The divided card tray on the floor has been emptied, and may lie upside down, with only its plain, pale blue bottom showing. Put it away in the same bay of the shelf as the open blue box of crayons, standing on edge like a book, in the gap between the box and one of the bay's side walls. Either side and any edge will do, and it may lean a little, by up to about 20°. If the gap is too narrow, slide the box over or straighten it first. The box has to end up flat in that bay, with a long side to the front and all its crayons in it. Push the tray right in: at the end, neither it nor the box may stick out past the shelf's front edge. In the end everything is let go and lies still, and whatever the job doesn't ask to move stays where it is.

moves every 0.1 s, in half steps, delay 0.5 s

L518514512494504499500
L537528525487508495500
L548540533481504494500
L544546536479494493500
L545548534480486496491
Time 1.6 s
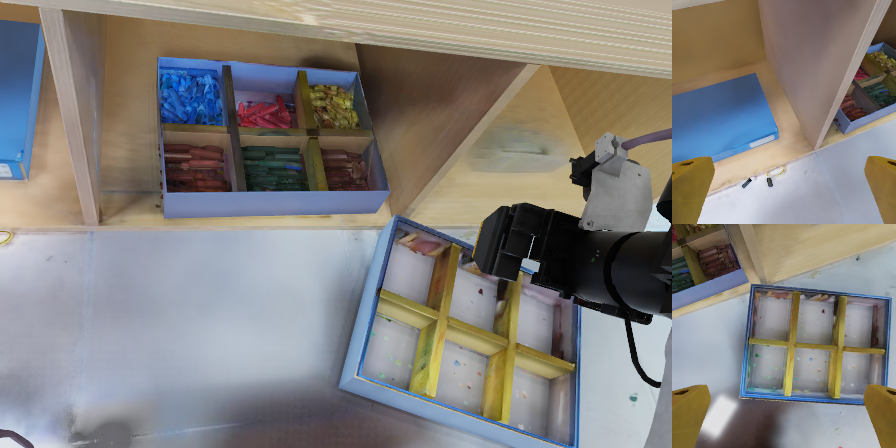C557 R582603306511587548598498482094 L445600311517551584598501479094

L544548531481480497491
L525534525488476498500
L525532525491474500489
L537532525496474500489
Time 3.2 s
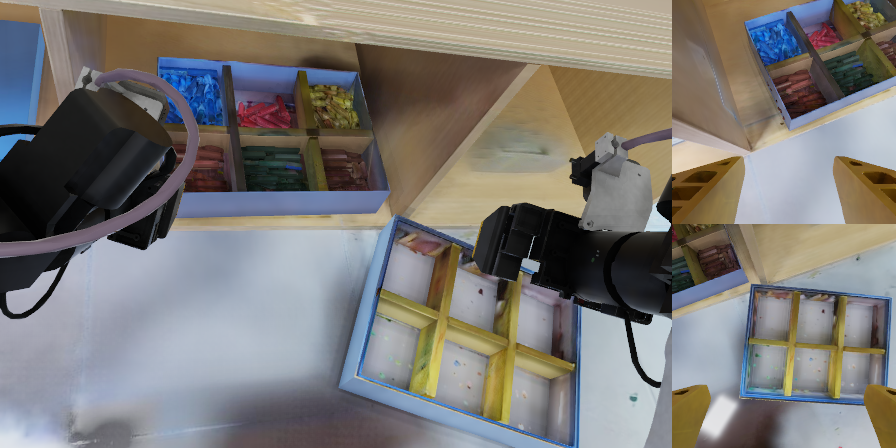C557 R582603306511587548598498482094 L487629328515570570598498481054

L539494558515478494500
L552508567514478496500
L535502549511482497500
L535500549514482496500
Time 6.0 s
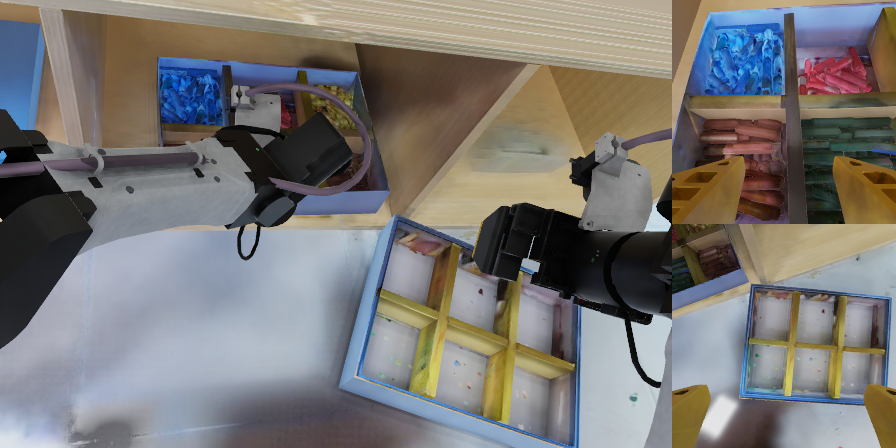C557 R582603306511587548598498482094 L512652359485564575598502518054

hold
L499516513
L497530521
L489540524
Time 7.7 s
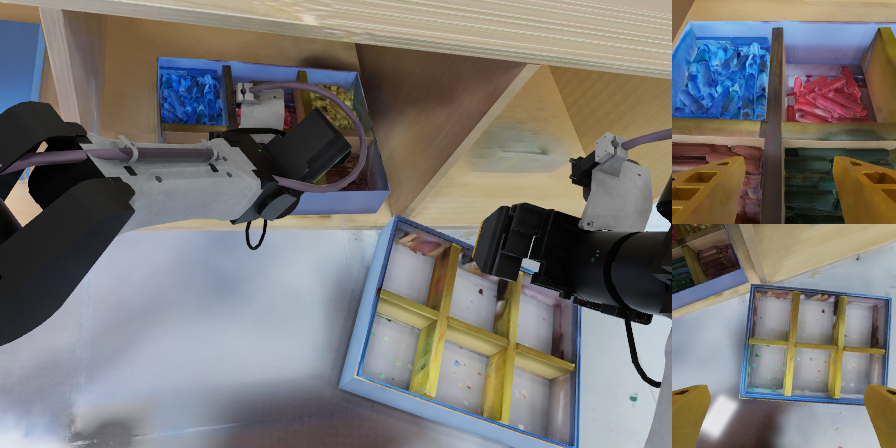C557 R582603306511587548598498482094 L513658367486560578598499519054

L482526495493502505500
L485522494493502505500
L489516494494502503500
L497508496
L497504496
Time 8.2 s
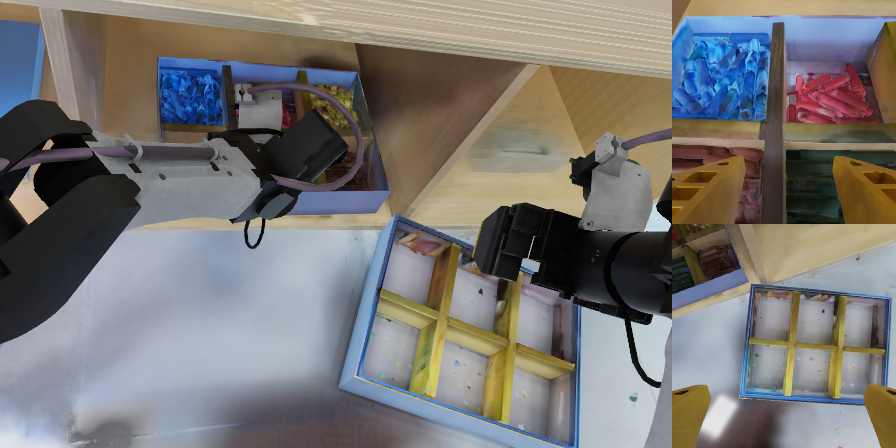C557 R582603306511587548598498482094 L513659368486561578598499519054

hold
hold
hold
hold
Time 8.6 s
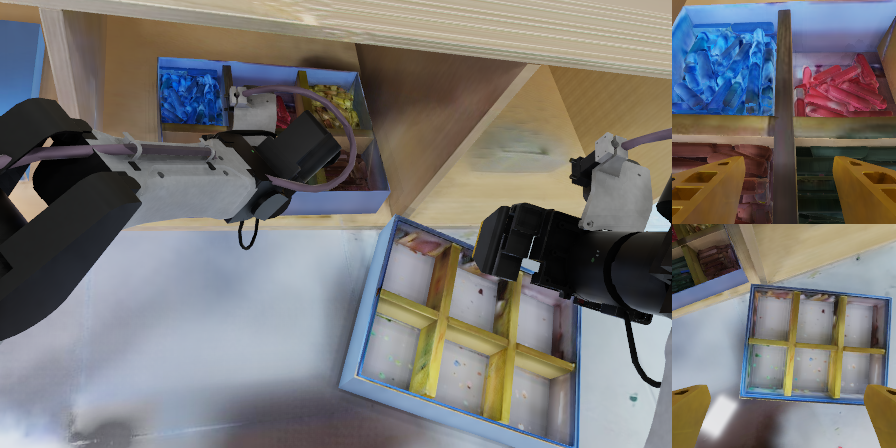C557 R582603306511587548598498482094 L511662367485563576598501518054

L498498499500500500460
L500498500500500500460
L500498500500500500467
L500498500500500500485
L500496500500500500486
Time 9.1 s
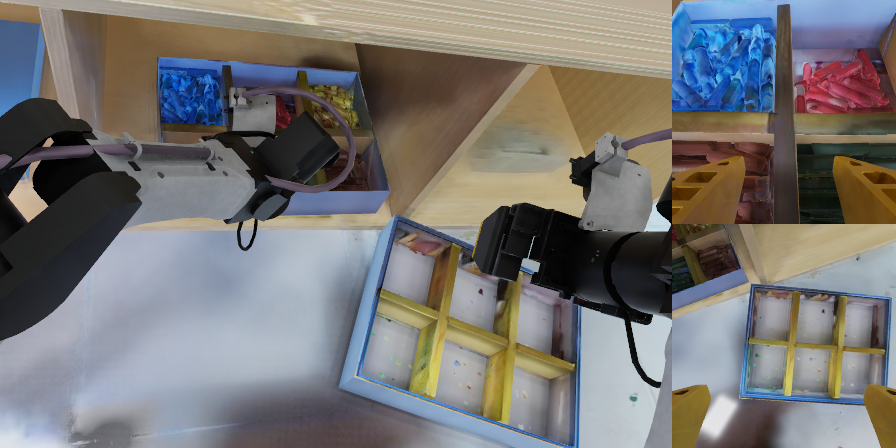C557 R582603306511587548598498482094 L511662367485563576598501518054

L500496500500500500487
L500498500500500500487
hold
hold
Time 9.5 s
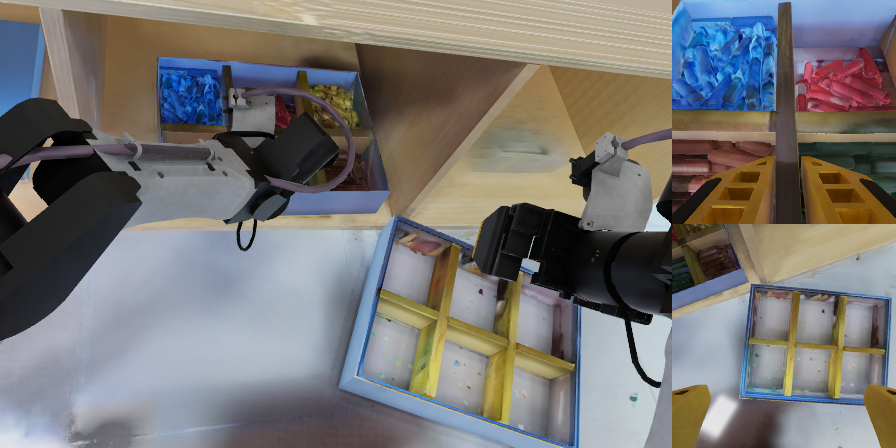C557 R582603306511587548598498482094 L511662367485563576598501518014

L484486500500496504490
L468474501499492511490
L453462502499488513490
L439452503501486519490
L433454509506488519490
L428454515510488519490
L419454519513490518490
L408454522513488518490
L394454526513486518490
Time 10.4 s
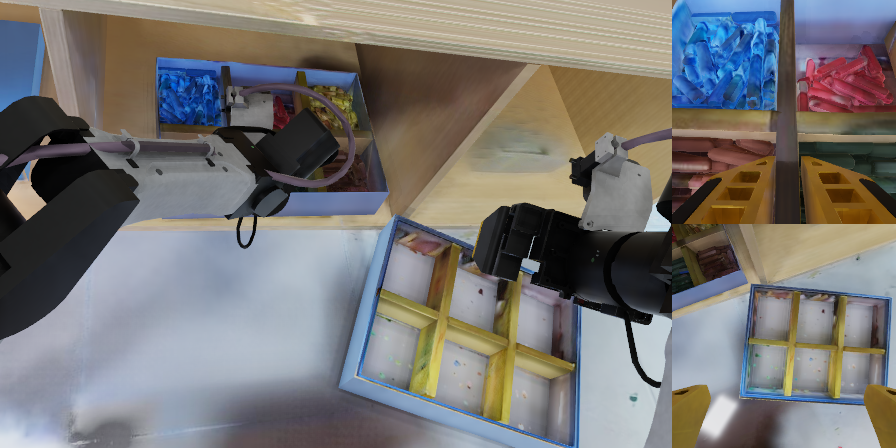C557 R582603306511587548598498482094 L510662366484567573598502520014

L387454531513484521490
L397454530515484522490
L395456529517480523490
L395456529519478524490
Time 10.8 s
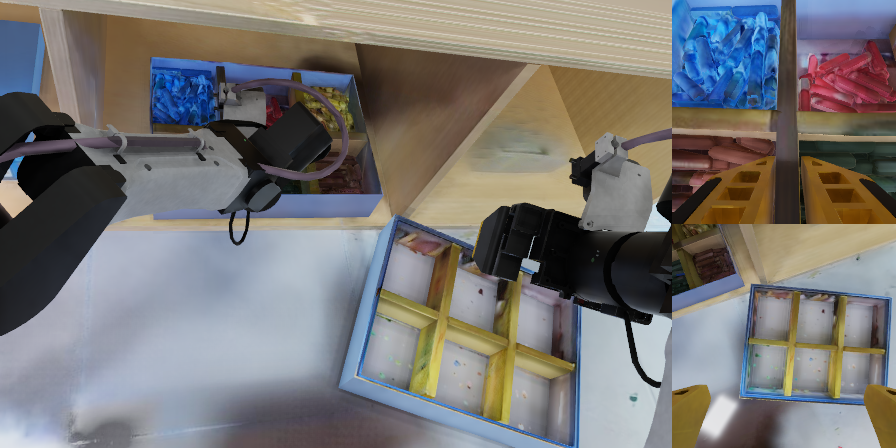C557 R582603306511587548598498482094 L507662366486569571598502518014

L392456530519478524490
L393456528519476524490
L393454528518474526490
L396456527520472527490
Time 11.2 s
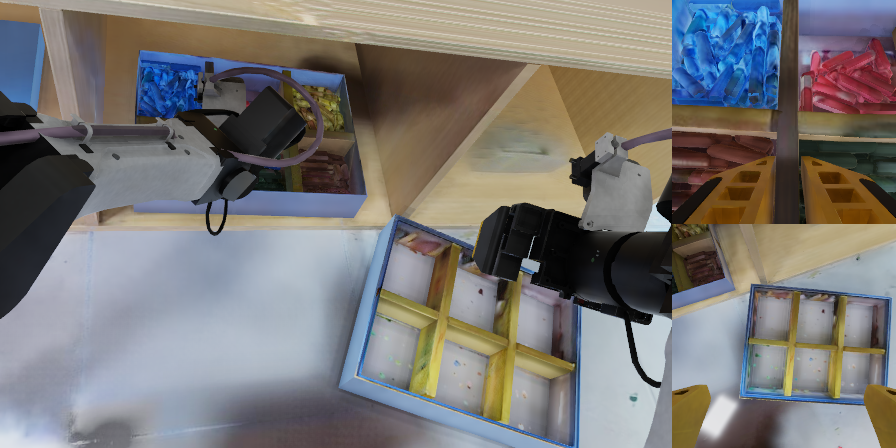C557 R582603306511587548598498482094 L502662367489571569599501516014

L396454527520472525490
L393454528520472525490
L389456528520470525490
L393456528520470527490
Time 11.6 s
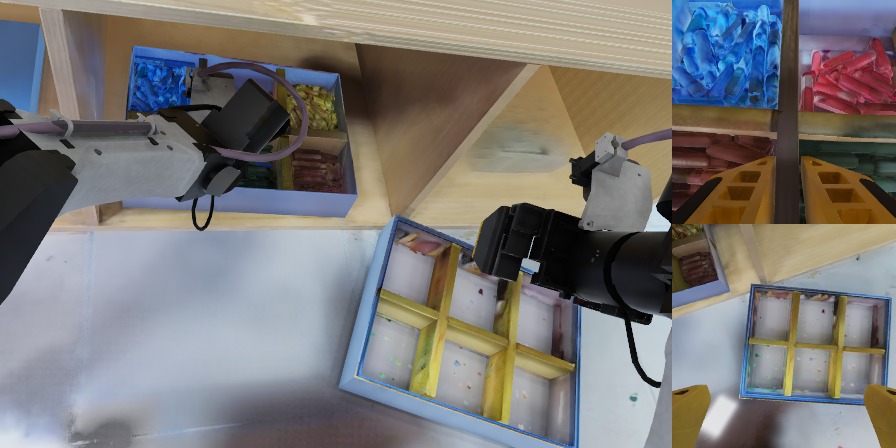C557 R582603306511587548598498482094 L499662367490572569599500514014

L400456525520470527490
L404454525520470525490
L405454523522468526490
L405454523522468526490
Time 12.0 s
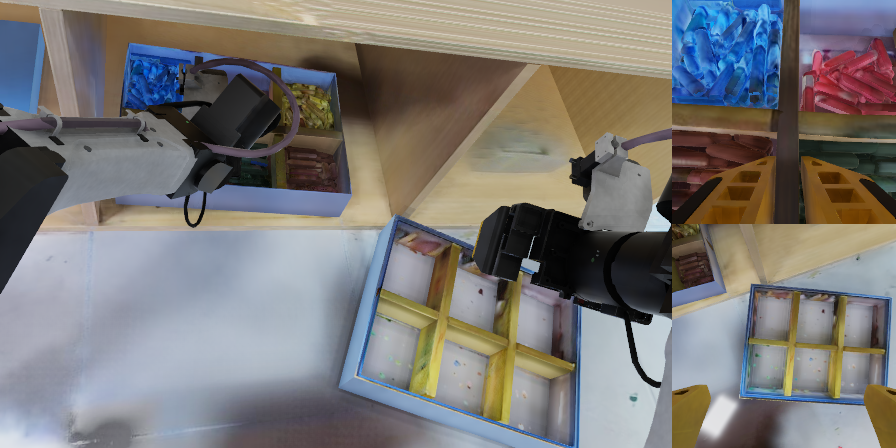C557 R582603306511587548598498482094 L496662368491572569599500513014

L405454523522468526490
L405454523522468526490
L405454523522468526490
L405454523522468526490
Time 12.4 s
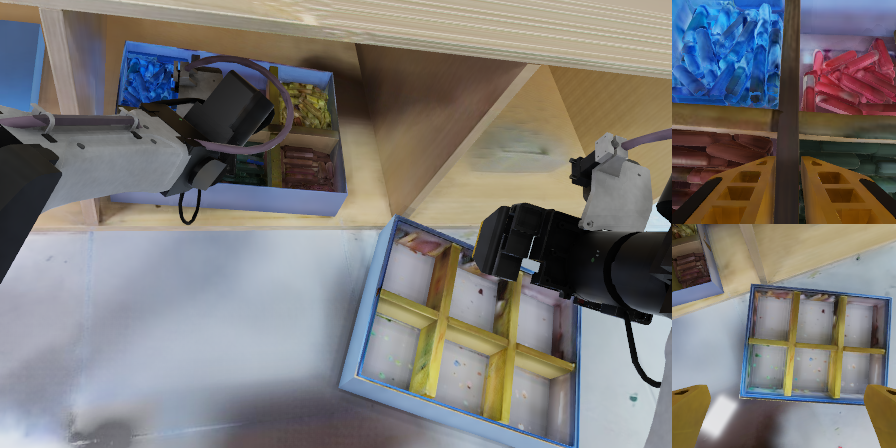C557 R582603306511587548598498482094 L495662368491572569599500513014

L403454527521468528490
L399454531520466527490
L394454535520464525490
L390454542522462526490
L387452547522460526490
L384454548521458528490
L401458543523464524490
L415460538524468522490
L445474525525482516490
L472486514526494510490
L473488512524494511490
L482492508518496510490
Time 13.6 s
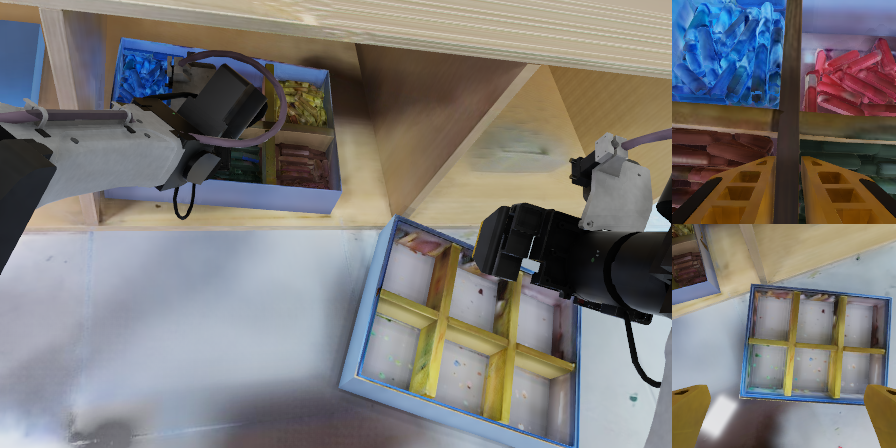C557 R582603306511587548598498482094 L493662369491573568599500514014

L493496505514500508490
L490496506511498509537
L490496506510498508537
L493496505506496506525
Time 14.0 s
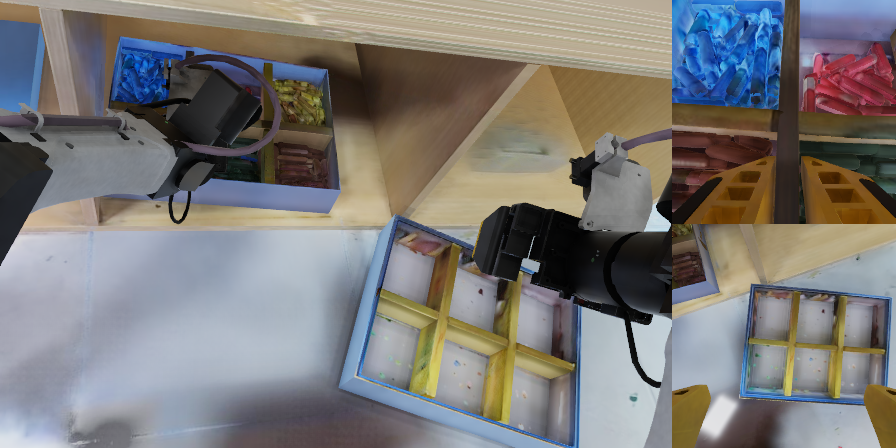C557 R582603306511587548598498482094 L493662370493568573599498511014

L495500504
L498498504
hold
hold
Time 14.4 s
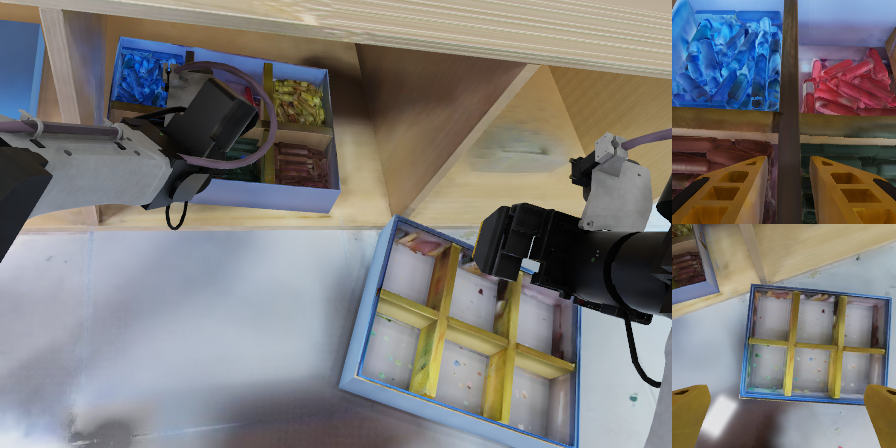C557 R582603306511587548598498482094 L492662370492565576599500511049

L502486492
L506472481
L509448464
L514418453
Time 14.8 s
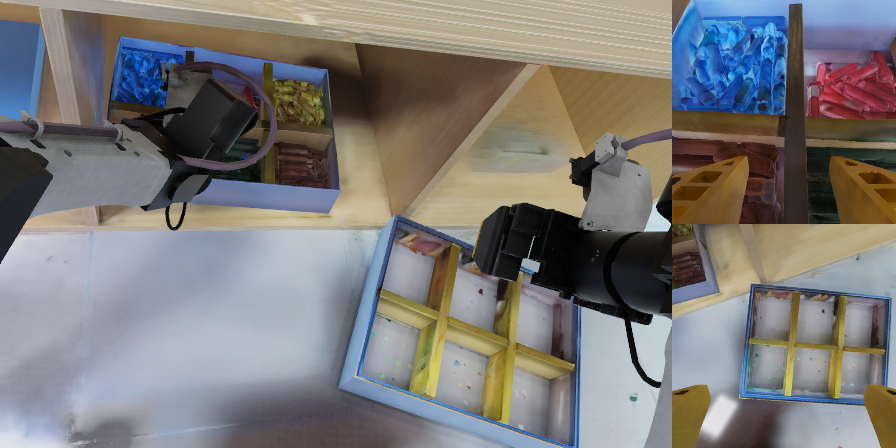C557 R582603306511587548598498482094 L492662370490564576599501512050

L517414466509500491500
R504514493498516499500 L515428469513500489500
R505530487497532501500 L511454463510500490500
R509538480497546501500 L511468451505502491500
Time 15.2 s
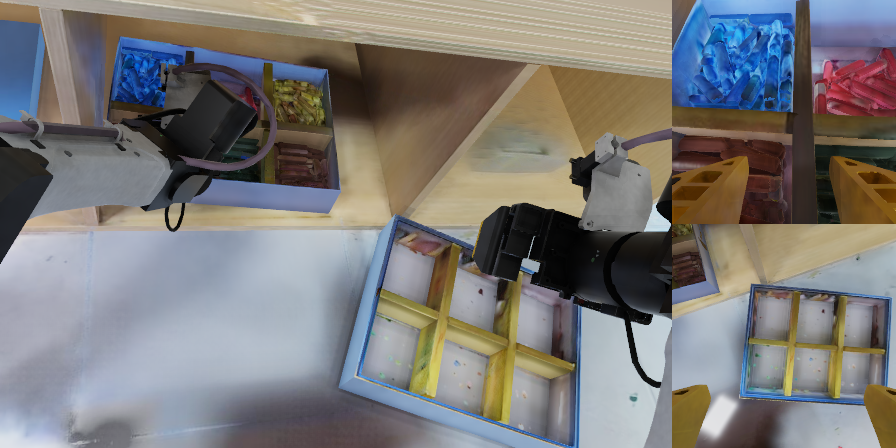C557 R582603306511587548598498482094 L490663368487566574599506512050

R509534475499554497500 L511472447505502491500
R512532475502558496494 L508472448506500489507
R514534474502560496494 L505474446506500489507
R517536473503562495488 L502478446506500489511
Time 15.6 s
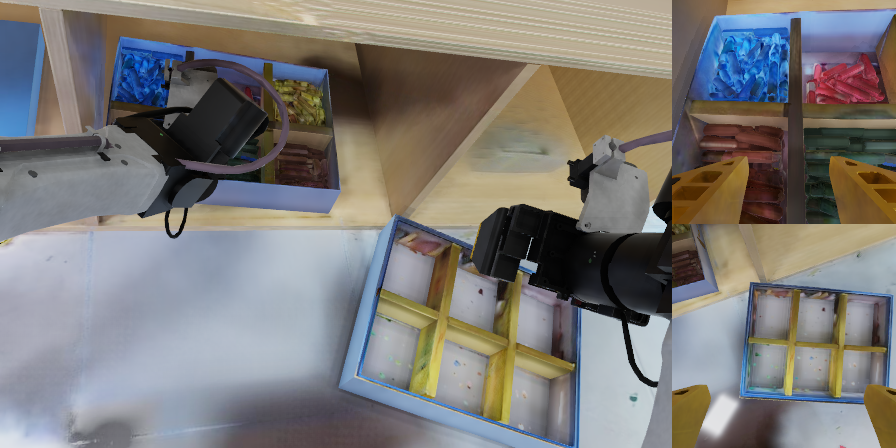C557 R582608305513589544597498475094 L493653361490564576599504510050

R517538473503562495491 L499478447506500489508
R517538473506562494488 L499480447504502489512
R519536474507562492492 L499482447504502489508
R517536473508562490488 L499484447504502489512
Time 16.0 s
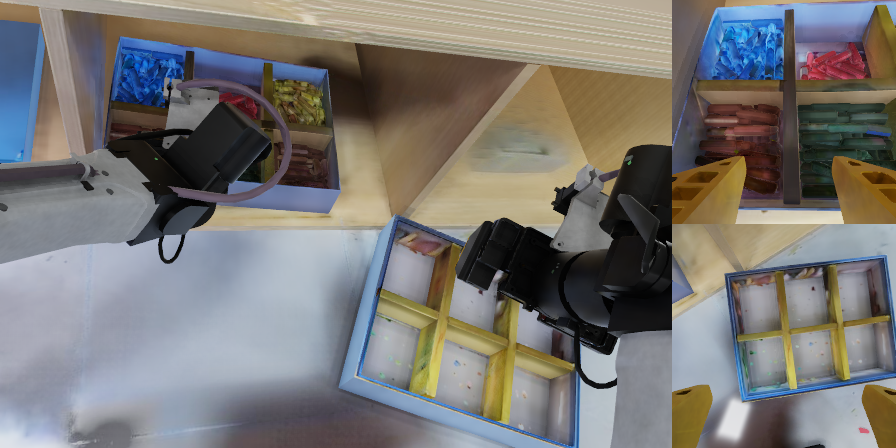C557 R583615301524590536587496452087 L494652353492563577600502508058

R517536473510562490491 L498486446503502490508
R517538473511562488488 L496486450503502490512
R517536473512562486491 L495486451504502489509
R517536473512562486489 L490486451506502489511
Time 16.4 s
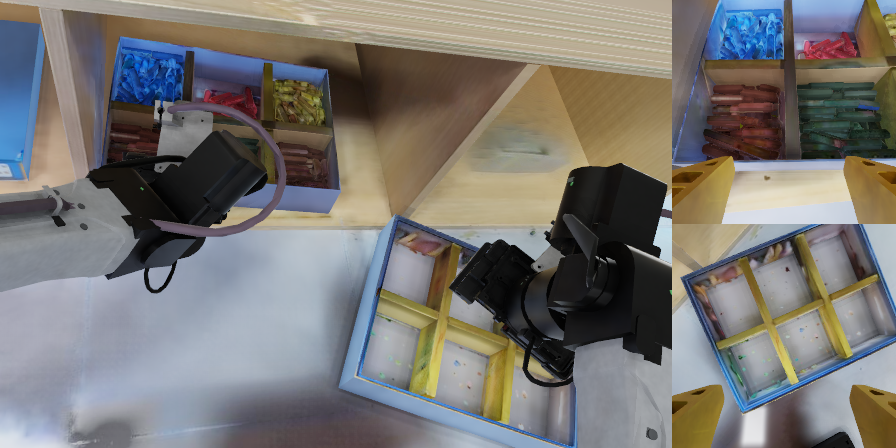C557 R584623298533591527573494432073 L494651346495563578600499507071

R517538473513562484493 L488488452505502491507
R518540476513560484500 L480488457505500491500
R516542475511560483500 L477490462505500491500
R516544475511560483500 L470490467504500493500
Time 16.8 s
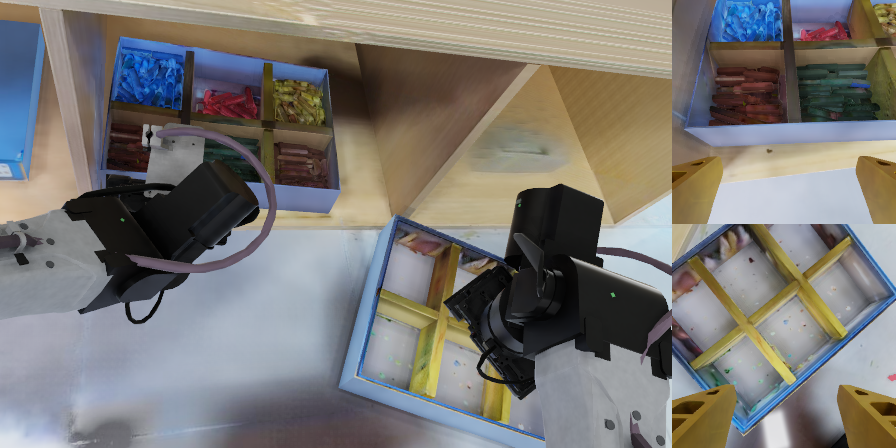C557 R585632293542589516552491415058 L493651338499562578600497504087

R514546474512558482500 L466492470504500493500
R515542476513556480500 L466492474504500493500
R513534480512550482500 L469494478
R513526484512542482500 L473496483
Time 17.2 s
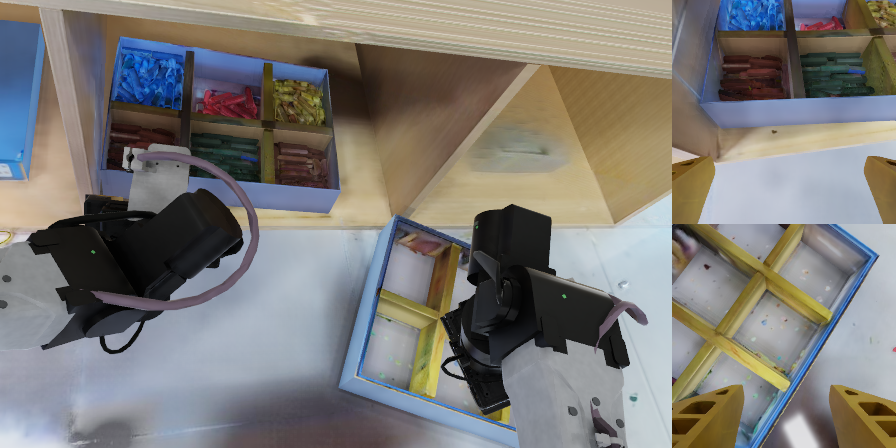C557 R586641287550587503522491403051 L489650331502560580600494502093

R509512491510528485500 L482498488
R508510493508522486500 L484498491
R507510495508520486500 L484498491
R508512493505518487500 L485498490501504498500
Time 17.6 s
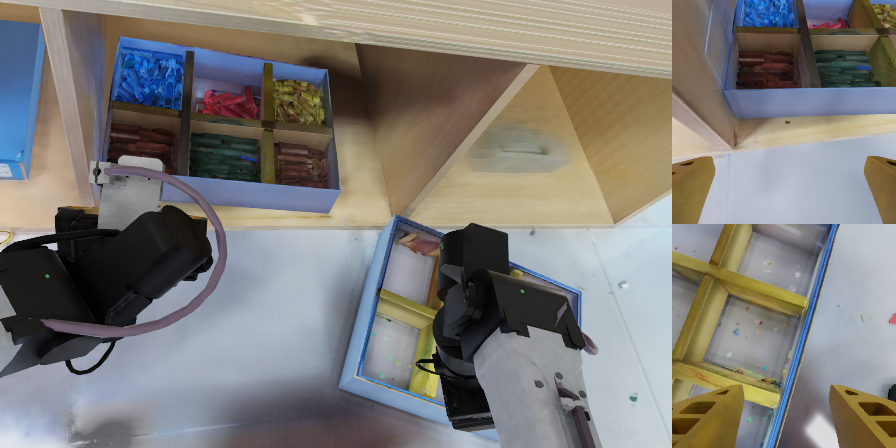C557 R587649283553584492498491400051 L485650327503559581600492502093

R507510495505518487500 L487498491
R507510495507516488500 L487500491
R507510495507516488500 L489498491
R507508495504514489500 L493498492
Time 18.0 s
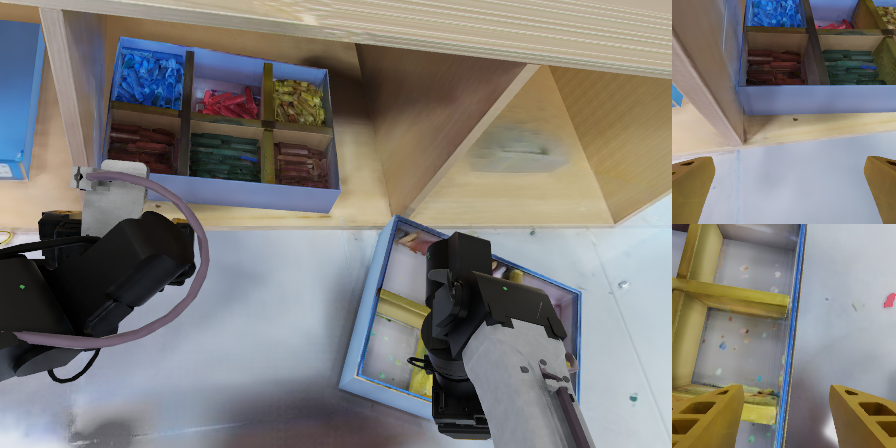C557 R588653281555582486483494402051 L482650326503558581600492503093

R507504499503508490500 L497500494
R506500501503504490500 L499502493
R506496501502502492500 L499502493
R506496501502502492500 L499502493
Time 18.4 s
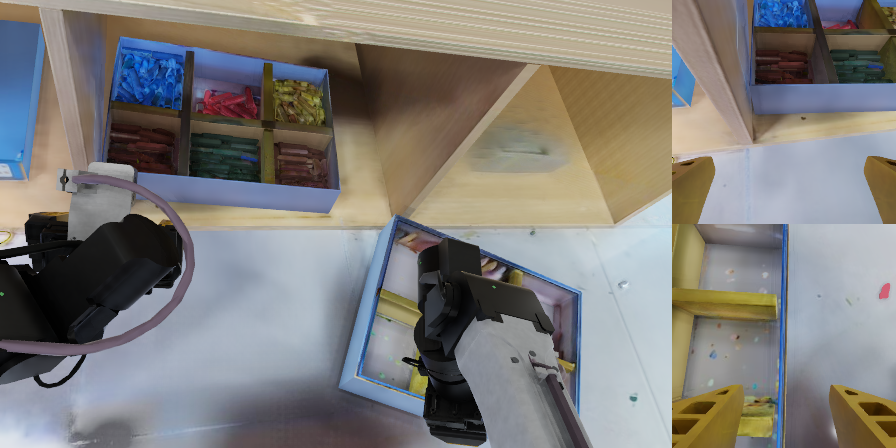C557 R588655280556581483476496403051 L480649325503557582600492502093

R505494503502500492500 L501502494
R505494503502500492500 L500500496
R505496503501500494500
R504498502
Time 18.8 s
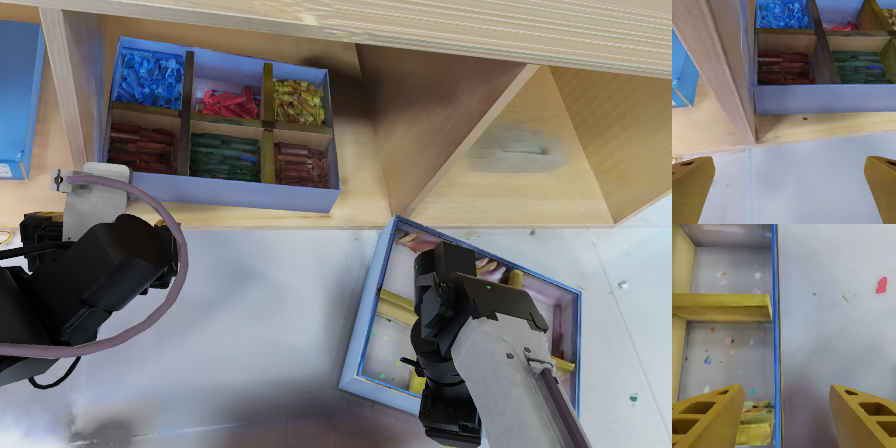C557 R588656279556581481473497404051 L479649325503557582600492502093

hold
hold
hold
hold
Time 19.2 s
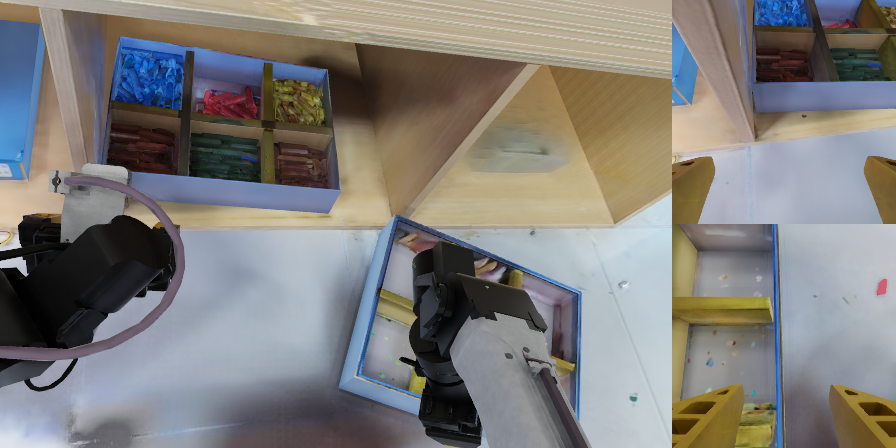C557 R589655279558579482472498404051 L479649324505558581600491501093

R515520494
R527536492
R532540483
R525524484493498501500
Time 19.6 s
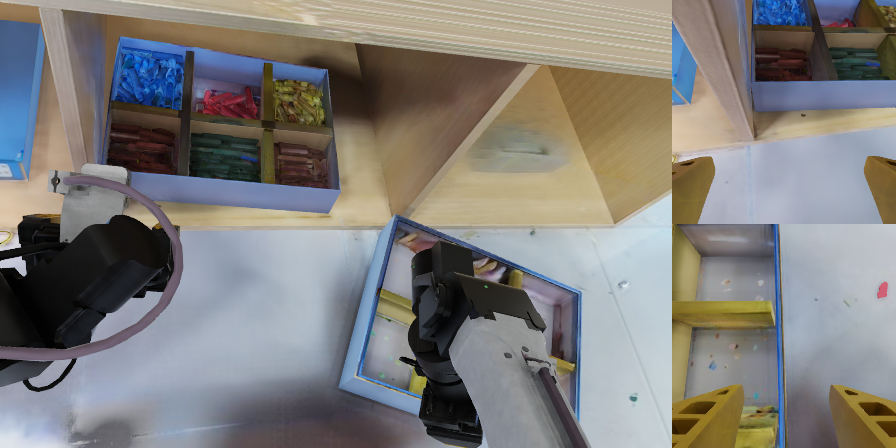C557 R589656280559579483472500404051 L479649324505558581600491500093

R522518485492496502500
R522518489495496502500
R521520487493498501500
R518518487493498501500
R517514489495498502500
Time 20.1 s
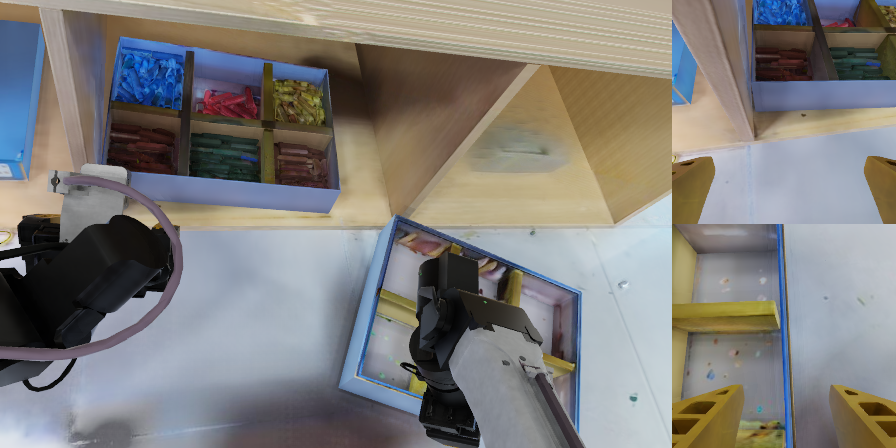C557 R592661279559579484472501404051 L479649324505558581600491500093

R516512488495498502500
R515512490495498502500
R515514490495498502500
R514510492
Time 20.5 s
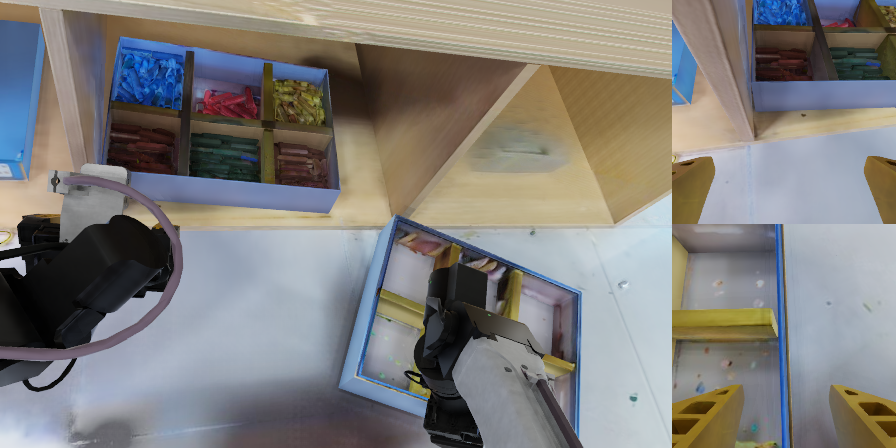C557 R595665279559579484472501404051 L479649324505558581600491500093

R509506491495498502500
R507502492
R507500492
R506498494
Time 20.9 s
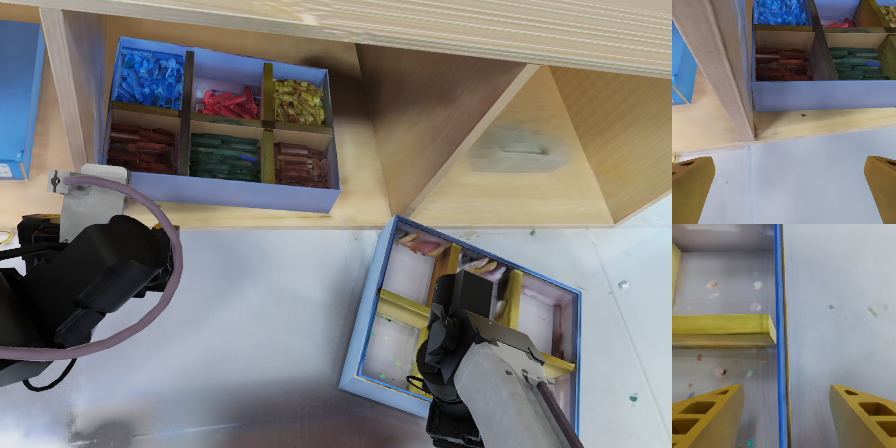C557 R597667278559579484473501404051 L479649324505558581600491500093

R506498497
R504498497
R503498499
hold
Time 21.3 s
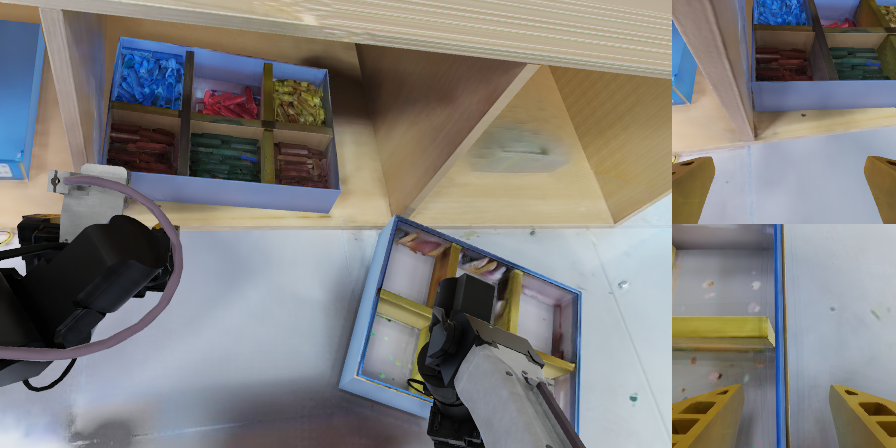C557 R597668278559579484474500404051 L479649324505558581600491500093

hold
hold
R502498501502502501460
R502498501502502501460
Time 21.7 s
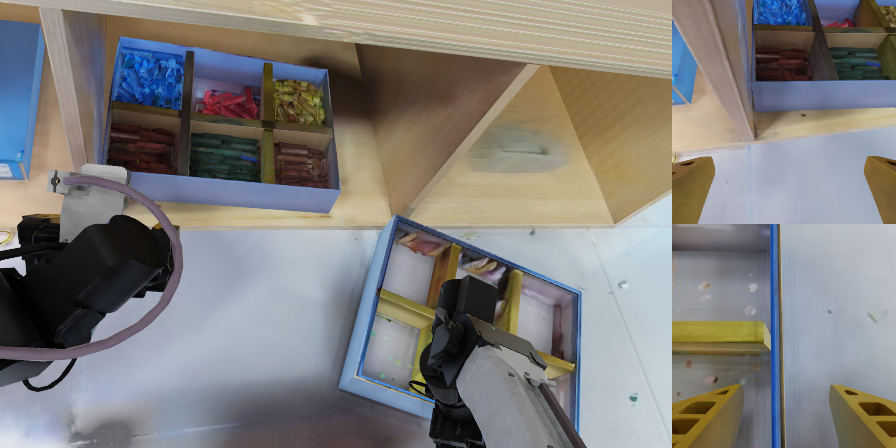C557 R598668277559579483473499404051 L479649324505558581600491500093

R501498503502500501470
R499498502500500500488
hold
hold
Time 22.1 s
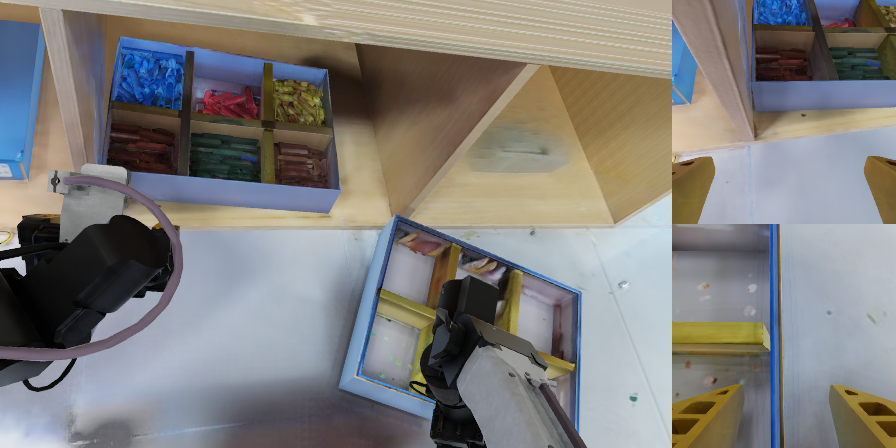C557 R598668277559579482473498404030 L479649324505558581600491500093

hold
hold
hold
R499484502503500499497
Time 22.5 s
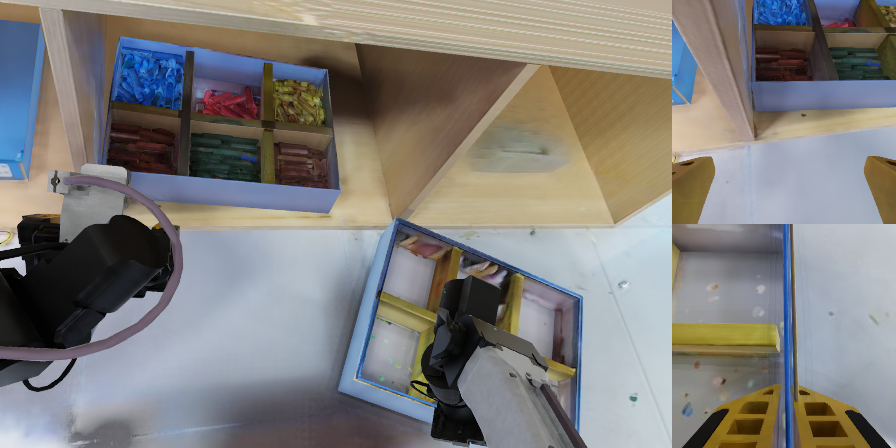C557 R598668277559579483473499404004 L479649324505558581600491500093

R499468502504500500497
R502444505505494498497
R506426515507486495497
R514412528503474490497
R521404537499464486497
R524400536494458483497
R525398530488454480497
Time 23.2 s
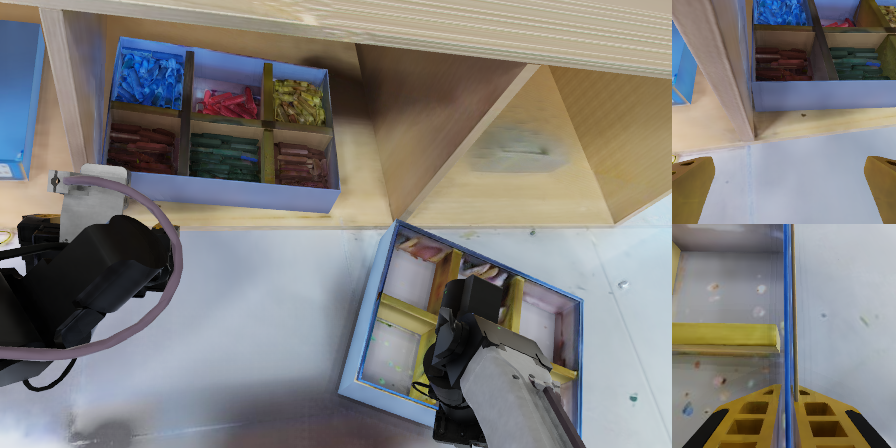C557 R597665275558579480474495404004 L479649324505558581600491500093

R523396529487452479497
R520392529486450476497
R517392528484450475497
R515394527484450475497
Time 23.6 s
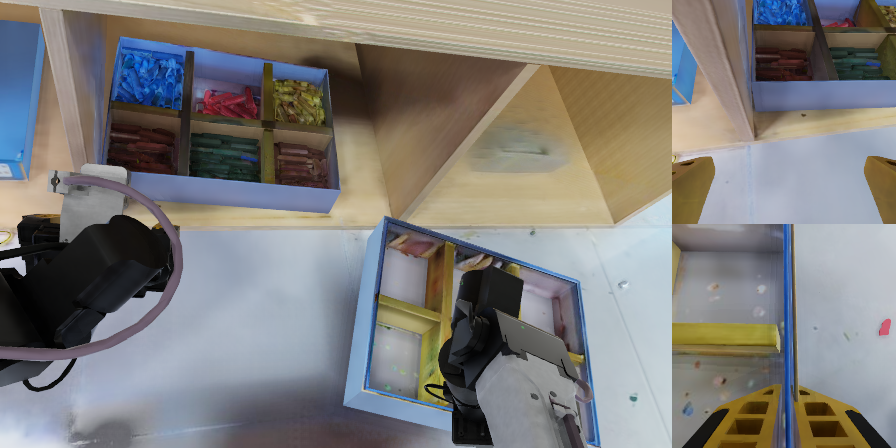C557 R598654276560578485489490401004 L479649324505558581600491500093

R513396523482452474497
R511398522480454473497
R507402520480454473497
R507404520481456472497
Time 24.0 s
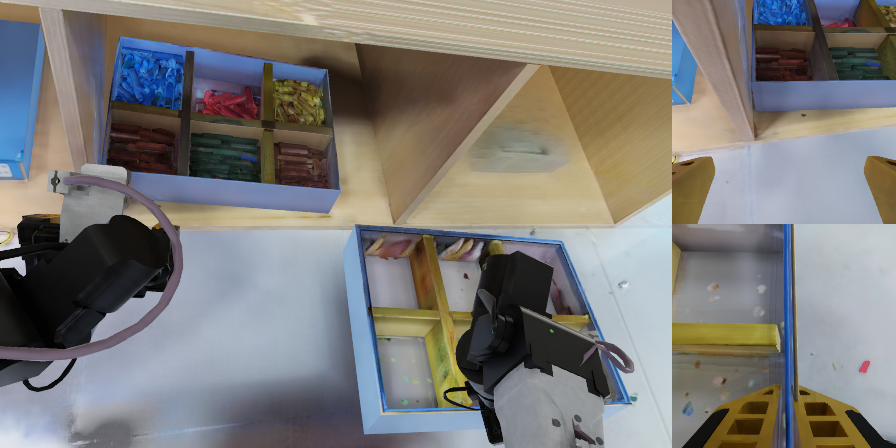C557 R600641279567574493513480403004 L479649324505558581600491500093

R504406518480456471497
R502408517481458469497
R500412516481458469497
R499412515482460467497
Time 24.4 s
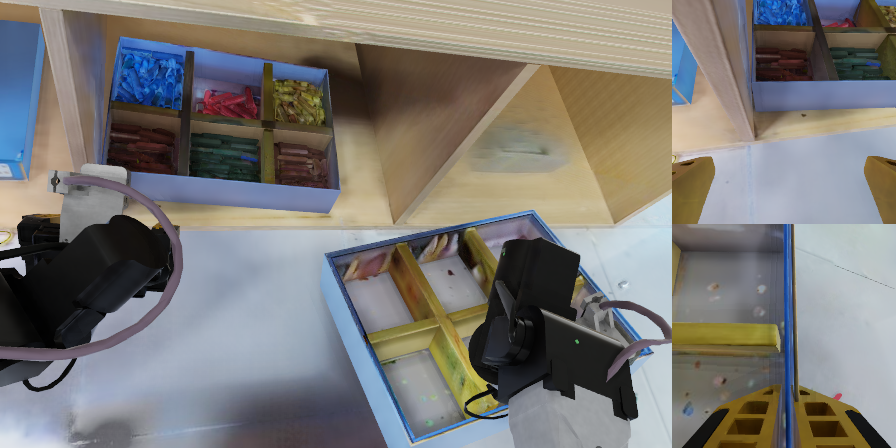C557 R601630281574567502534466412004 L479649324505558581600491500093

R497412519483460465497
R494414519483462465497
R492420518482464463497
R491422520483464461497
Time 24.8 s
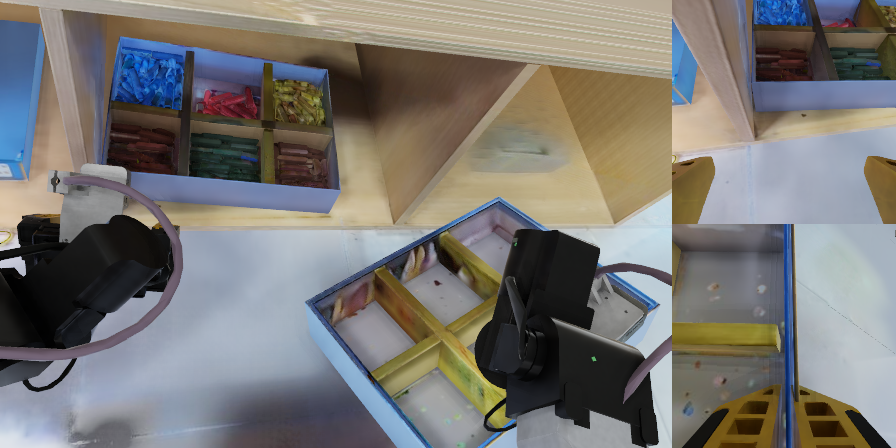C557 R601621283579560510548450428004 L479649324505558581600491500093

R487428523484466459497
R483436523481468460497
R479450525478470458497
R476460528478470458497
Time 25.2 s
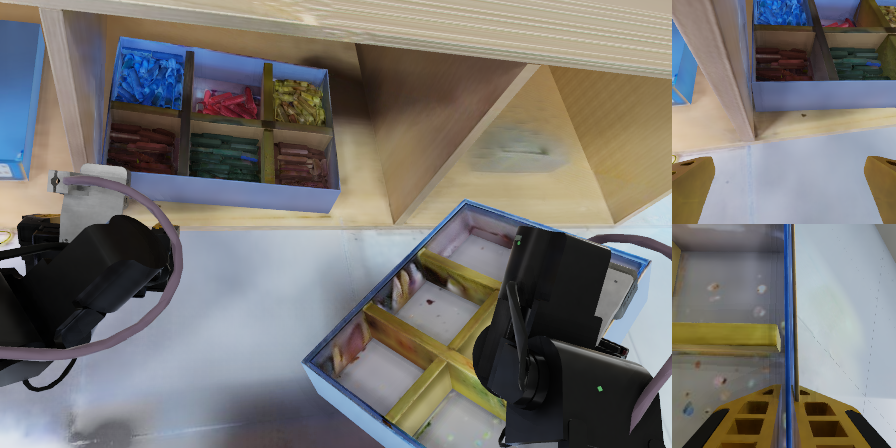C557 R600612286583551521554434447004 L479649324505558581600491500093

R471470527477472455497
R467474527475472454497
R460480526473474453497
R458484527473476453497
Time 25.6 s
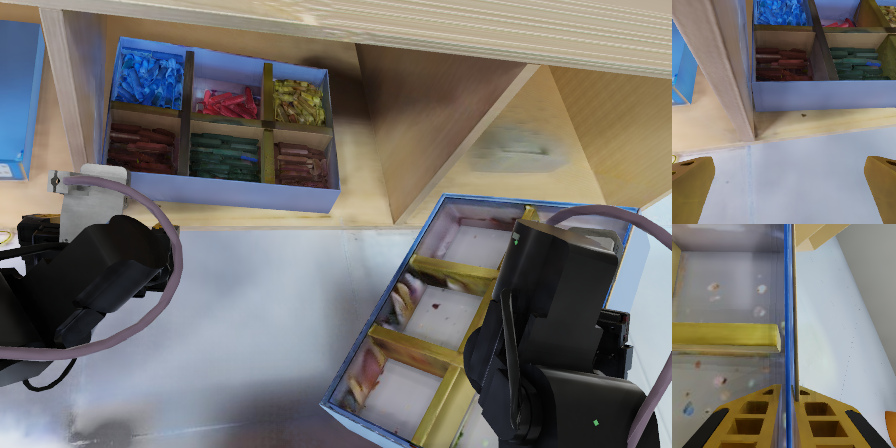C557 R597603291586537536550422463004 L479649324505558581600491500093

R451494528474478452497
R448500528474478452497
R443510525471478452497
R444516524470480454497
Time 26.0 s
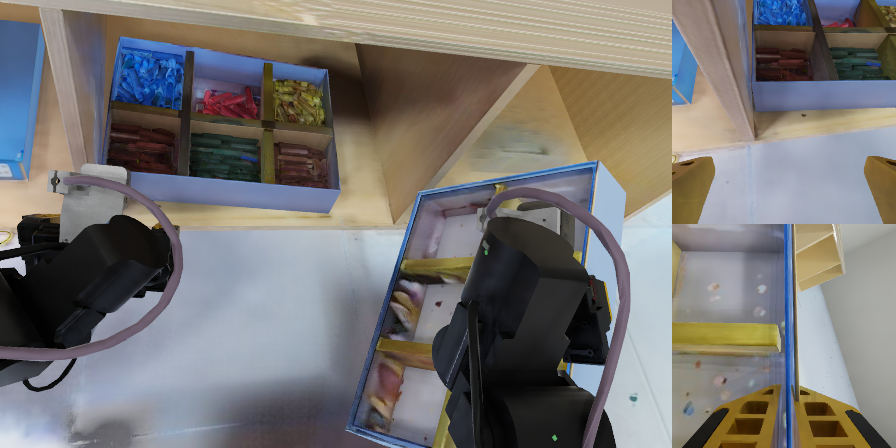C557 R590600299584523549538410477004 L479649324505558581600491500093

R462514511475488466497
R465518510478490470497
R464520512482490474497
R459520516486486476497
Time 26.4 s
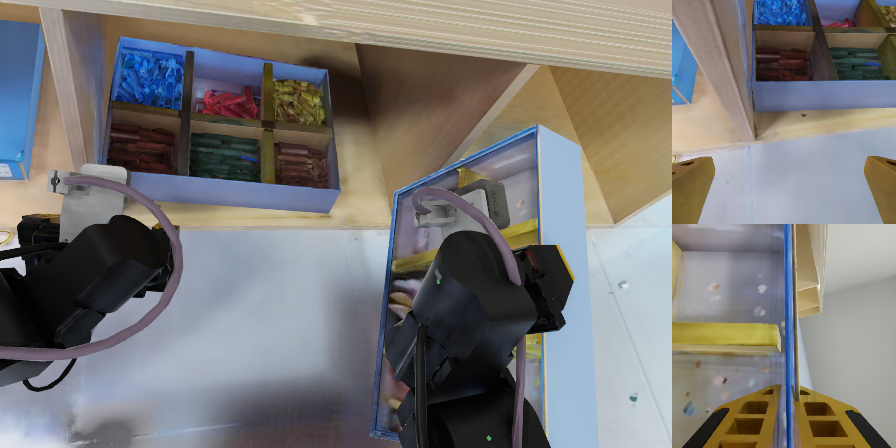C557 R581599306579508560520403486004 L479649324505558581600491500093

R471518511486488481497
R475514509488490484497
R475510509492488486497
R473510512495488488497
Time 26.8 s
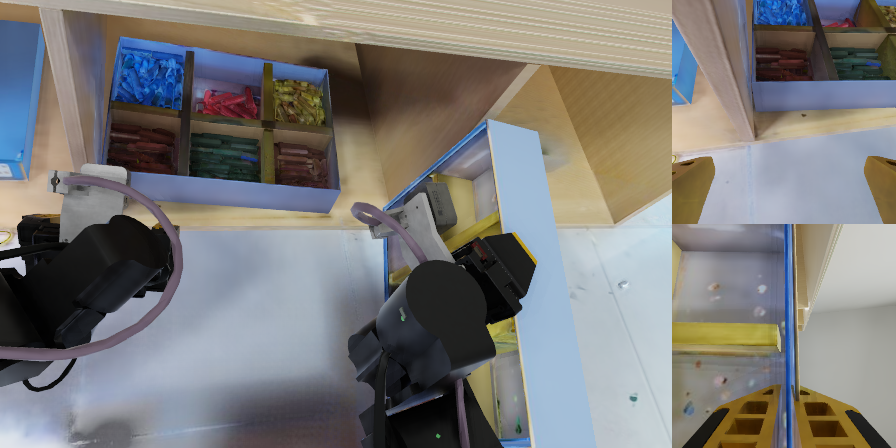C557 R575601309576501565507401493004 L479649324505558581600491500093

R474510511495488488497
R473510512495488488497
R474510511495486488497
R474510511495486488497
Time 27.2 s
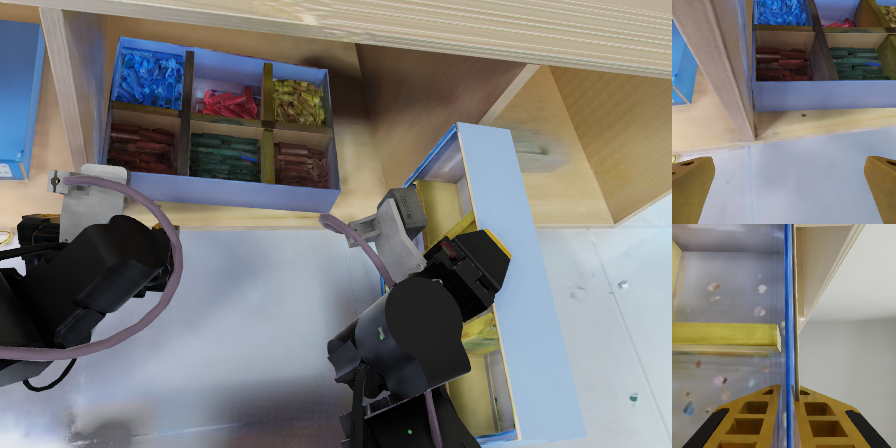C557 R571604310574498568500400497004 L479649324505558581600491500093

R477508508494488490497
R480504507495490493497
R485500506498490495497
R485498506500492496497
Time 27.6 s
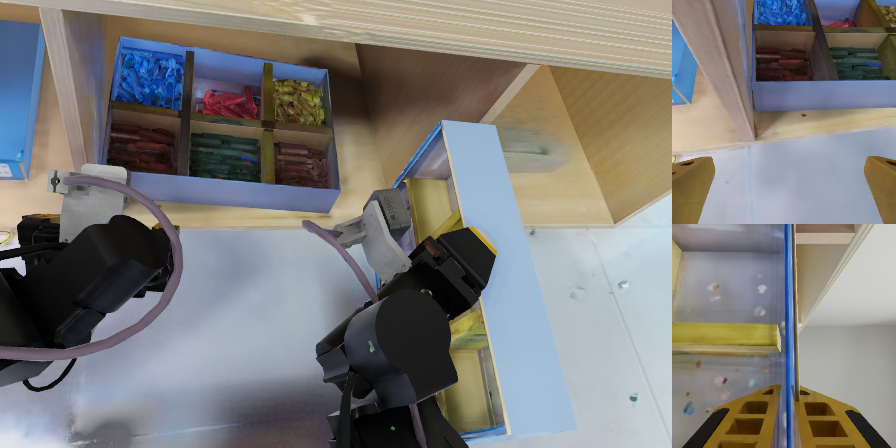C557 R569605311572496570497400498004 L479649324505558581600491500093

R485500506499492497497
R485500506499492497497
R491500504499492497497
R494500503499494497497
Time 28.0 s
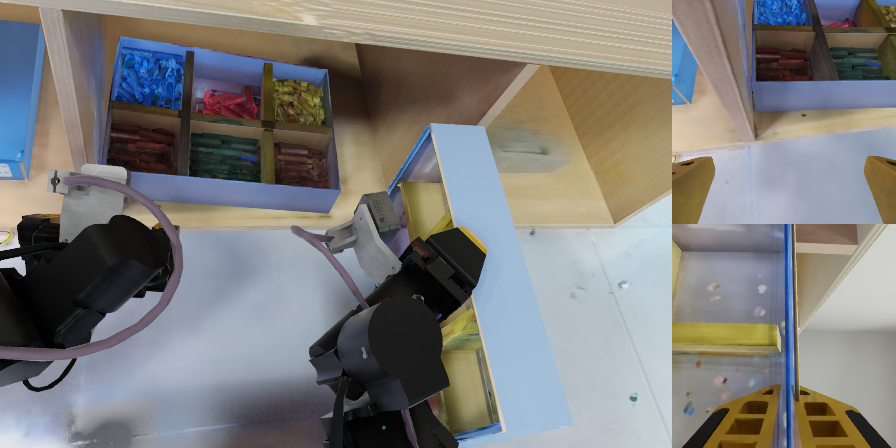C557 R568606311571496571494400500004 L479649324505558581600491500093

R494498503
R495496502
R497496501
hold
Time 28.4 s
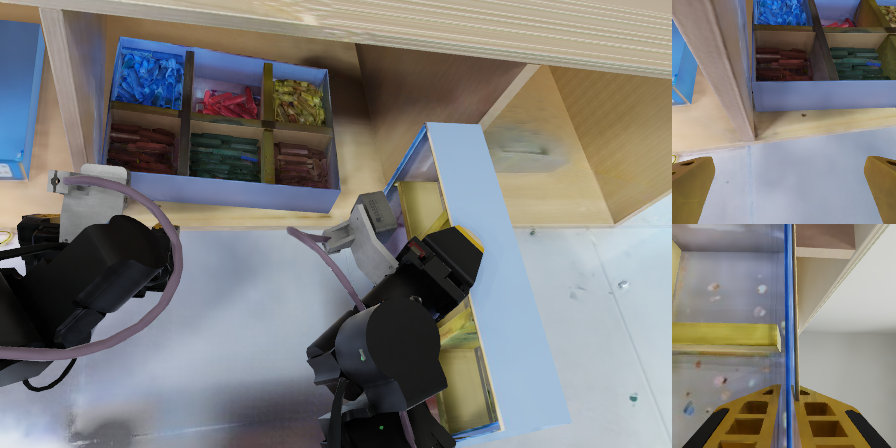C557 R567607312570495571493400500004 L479649324505558581600491500093

hold
hold
hold
hold
